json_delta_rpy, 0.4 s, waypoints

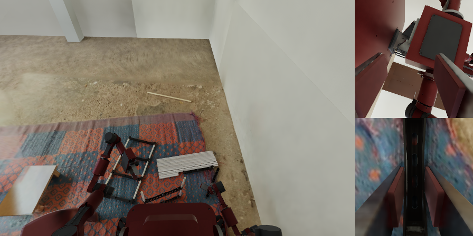R 454 -333 20, 34 -19 -92, -50 -86 0, 19. L 372 210 511, -83 -55 -9, 10 -31 95, 46. Camera -50 1 1460, 68 -4 -73, -3 -100 3

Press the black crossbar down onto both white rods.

{"right": {"position": {"x": -1.1, "y": 2.7, "z": 41.7}, "rotation": {"roll": 0.0, "pitch": 0.5, "yaw": 0.5}, "grip": 0.00}, "left": {"position": {"x": 0.1, "y": 0.0, "z": 0.0}}}
